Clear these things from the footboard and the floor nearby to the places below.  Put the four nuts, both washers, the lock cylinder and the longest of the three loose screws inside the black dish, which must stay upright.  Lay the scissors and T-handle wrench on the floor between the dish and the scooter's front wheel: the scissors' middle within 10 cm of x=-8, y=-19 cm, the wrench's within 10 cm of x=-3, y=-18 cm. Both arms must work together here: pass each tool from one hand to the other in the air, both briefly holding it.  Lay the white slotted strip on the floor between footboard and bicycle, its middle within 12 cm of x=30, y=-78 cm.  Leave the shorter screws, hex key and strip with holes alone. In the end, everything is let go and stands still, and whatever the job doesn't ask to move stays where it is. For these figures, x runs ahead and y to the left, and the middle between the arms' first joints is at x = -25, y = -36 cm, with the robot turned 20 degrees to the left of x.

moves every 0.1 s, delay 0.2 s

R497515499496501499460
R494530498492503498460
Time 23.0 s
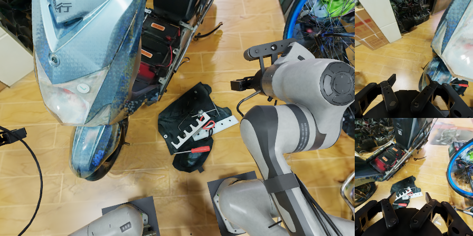C572 R557654331492586550598497522088e575612180 L376656288488588547597501523088e463601166

R492532500491503498460
R493528502492503498460
R494530499491503499465
R492535499490503498474
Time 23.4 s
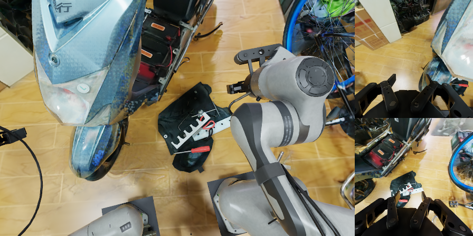C572 R555665330495591541598497519063e573607184 L376656288488588547597501523088e463601166

R494523501494502499483
R494521501494503499492
R494527498492503499500
R491536499489503498500
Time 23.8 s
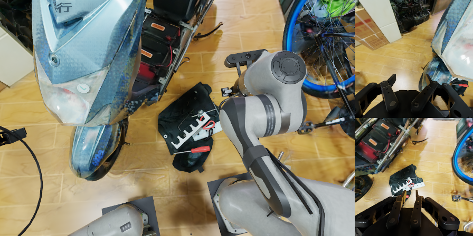C572 R552677329499595530599497516032e571600193 L376656288488588547597501523088e463601166

R493524502494502499500
R494521501494502499500
R493526498492503498500
R491537499489503498500
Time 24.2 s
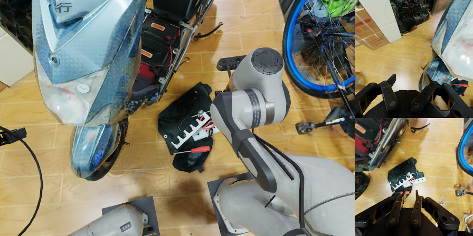C572 R550689329502598518599496512032e569593204 L376656288488588547597501523088e463601166

R493524503494502499500
R494521501496504500500
R493525497496506499500
R490537498494507499500
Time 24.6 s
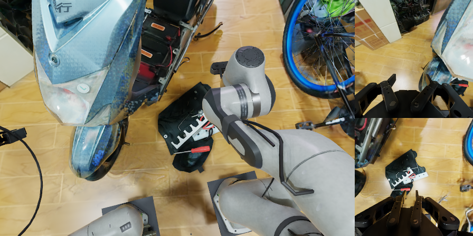C572 R547701328504600507599495509032e566588217 L376656288488588547597501523088e463601166

R493525503496504499500
R494522502498506500500
R493525500500510500500
R491537498500511499500
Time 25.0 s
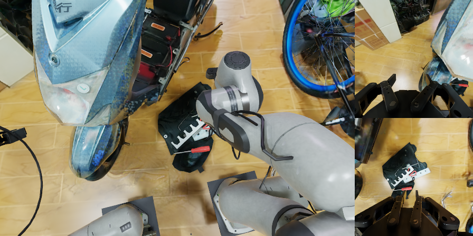C572 R544713327506600500600494501032e563585229 L376656288488588547597501523088e463601166

R494526500500508499500
R494522501500508500500
R493526500500510500500
R490538498500511500500
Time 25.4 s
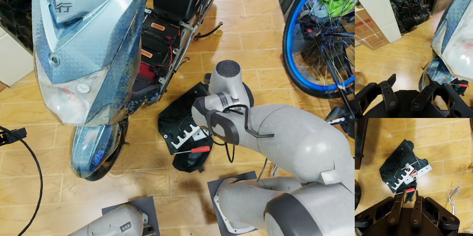C572 R541724327506600498599493487032e560585239 L376656288488588547597501523088e463601166

R493526500500507500500
R494522501500507499500
R492525499500510499500
R488537498499511500500
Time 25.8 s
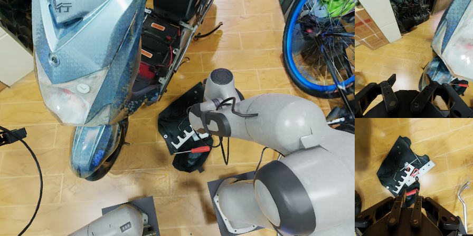C572 R538736326506600497596494474032e558586252 L376656288488588547597501523088e463601166

R493526500500507500500
R494521502500507499500
R491525499500510499500
R487537497500511500500
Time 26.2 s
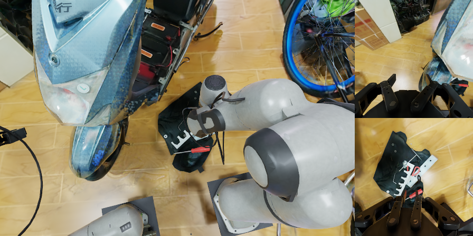C572 R535747325506600495592493461032e556589265 L376656288488588547597501523088e463601166

R491526500500508500500
R492522500500507500500
R490524499500510500500
R487536496499511500500
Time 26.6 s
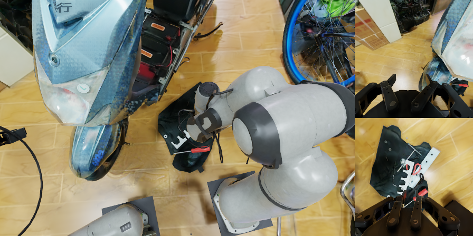C572 R531758324505600493586492449032e553595278 L376656288488588547597501523088e463601166

R491526499500507500500
R493522501500507499500
R492526499500510499500
R489535497500511500500
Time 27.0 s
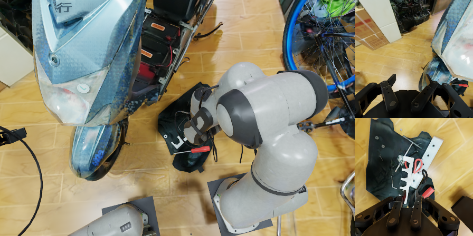C572 R527770322505600492578491438032e547603289 L376656288488588547597501523088e463601166

R491527500500508500500
R497518501500503500500
R497515501
R497519499500501500500
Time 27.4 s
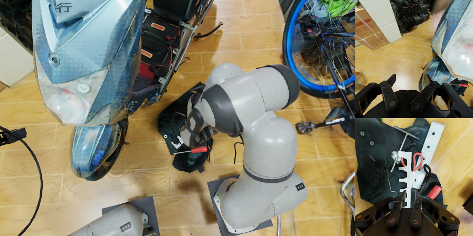C572 R524781321504599491570491429032e541611296 L376656288488588547597501523088e463601166

R497516500
R498511501
R499508501
R499508500
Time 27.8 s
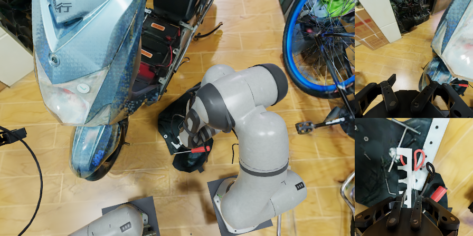C572 R523787321504599490569491428032e538617300 L376656288488588547597501523088e463601166

R499508500501501500500
R499508500
R498508500
R499505501
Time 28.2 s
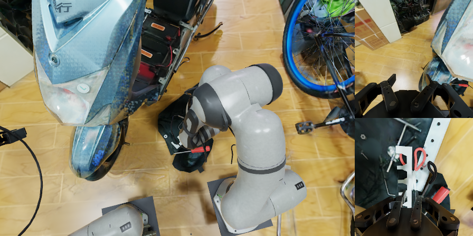C572 R522790320504600491569491428032e537619302 L376656288488588547597501523088e463601166

R500502502
hold
hold
hold
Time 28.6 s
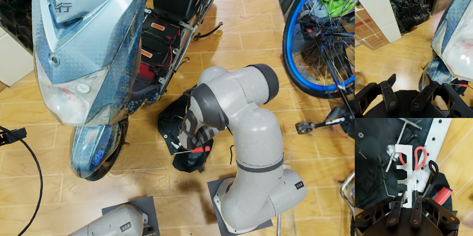C572 R522792321504600491569491428032e536621302 L376656288488588547597501523088e463601166

R500503502500501499500
R500506503
R500507503
R501506503
R501505503
R500505502500500499500
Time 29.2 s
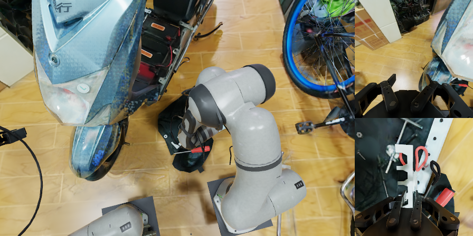C572 R522794322504600491568490427032e535623303 L376656288488588547597501523088e463601166

R500507501
R500507501501501499500
R500507501
R501507501
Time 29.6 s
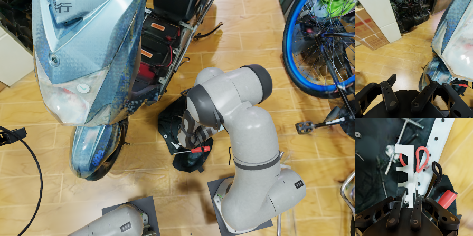C572 R522796322505599491568490427032e534625304 L376656288488588547597501523088e463601166

R500507501
R500505501
R500505500
R500505500
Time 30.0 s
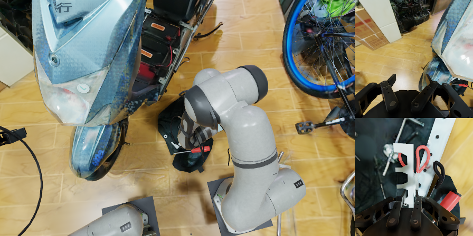C572 R522798322506600492567490427032e532627305 L376656288488588547597501523088e463601166

R500506500
R500507501
R500500500
hold
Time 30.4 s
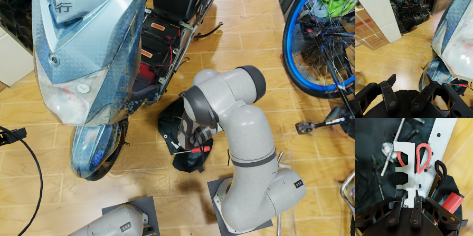C572 R522800322505600492567490426032e532629306 L376656288488588547597501523088e463601166

R500499500
hold
hold
R501499499500500500468
R501499500500500500468
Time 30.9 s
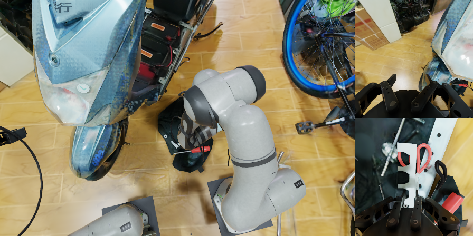C572 R522800323505600492567490426032e532629306 L376656288488588547597501523088e463601166

R500499500500500500470
R500500501500500500479
R500500500500500500484
R500500500500500500484
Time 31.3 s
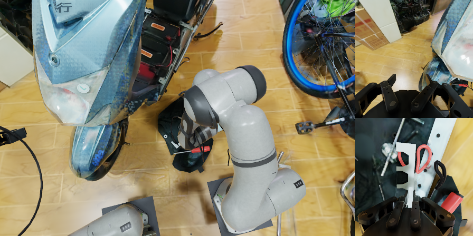C572 R522800322505600492567490426016e532628305 L376656288488588547597501523088e463601166

R500487501500500500484 L510502489499502500460
R500474503 L520503478498503499460
R501470502 L522502475498503499460
R504471501 L522502478498503500465
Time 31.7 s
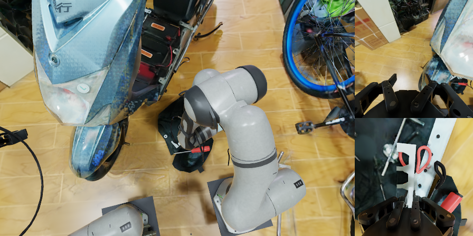C572 R522797323505600492567491426016e533626304 L378657285490588546598500521080e464603165

R506473501 L524505481497504499474
R508468503 L529505478498504499483
R505478501 L517502484499502500493
R512485502499498500490 L519503488499502500500
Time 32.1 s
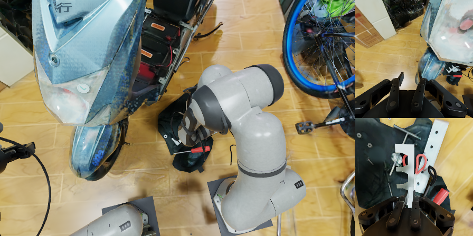C572 R524785325506600492567491426016e537616299 L389658277494590544599499516043e470612157

R520488504 L525505489497503499500
R528481507500499500490 L535505485497504499500
R518486503 L522502489
R517496501500498500490 L521504493499502499500
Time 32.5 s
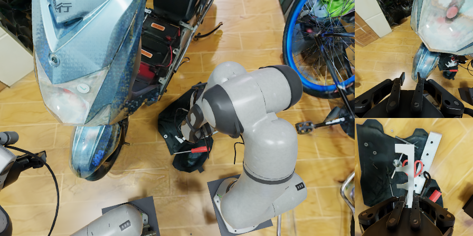C572 R530778327506600492568490428016e542609295 L398660271497591541599498511040e475620152

R523502503 L527505494498503499500
R535500508500499501490 L537505491498504499500
R523499505 L523502493
R518500503500498501490 L521503496499502499500
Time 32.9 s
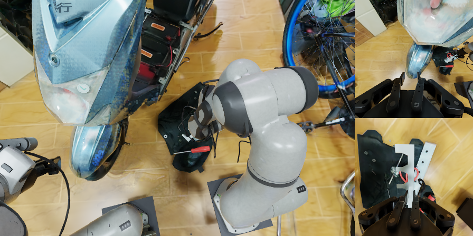C572 R539775329506600492570490429016e548607294 L409661267499592539600498507040e478629147

R520502503 L528504497497503499500
R533503506500499500490 L538505495497504499500
R524503505 L523503496
R519502505500498500490 L522504497499502499500
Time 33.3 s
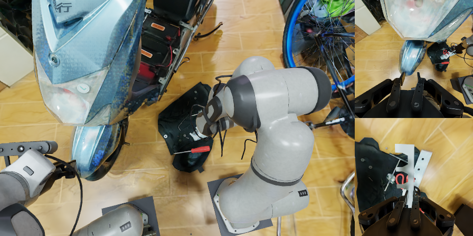C572 R549776331505600492571491430016e554607295 L421663265502593536600496503040e479637144

R521502504 L529505497498503499500
R534503506500499500490 L538505495497504499500e501520494
R524503504 L523503496e504515497
R519502504501498500490 L521505498499501500500
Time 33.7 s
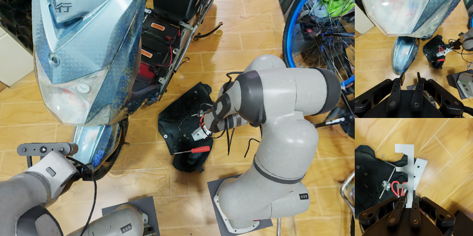C572 R559777333506600492572491431016e560608297 L432665264505594534600495498040e478643141

R520502505 L528506499498503499500
R533503506500499500490 L538508497498504499500
R524503504 L522504498
R519503504500498501490 L521506500499502500500
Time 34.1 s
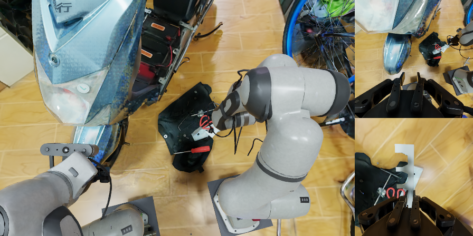C572 R569778336506600493573491433016e565609298 L443667263508595531600494494040e478649139

R520502505 L528510501498503499500
R533503507 L537512502497504499500
R523503503 L522507502
R517503504499498500490 L520509504499502499500
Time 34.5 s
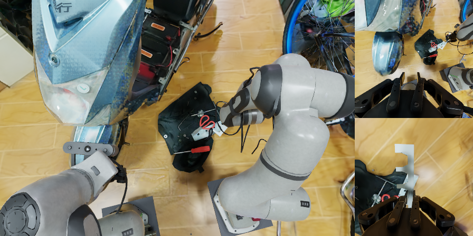C572 R580779338506600494575492434016e572610299 L454670263510595528599493490040e474651137

R520503505 L525512506498503499500e482491497
R534503507500498500490 L534517508497504499500e476485496
R524502503 L522509506
R518503503 L519511508499502499500
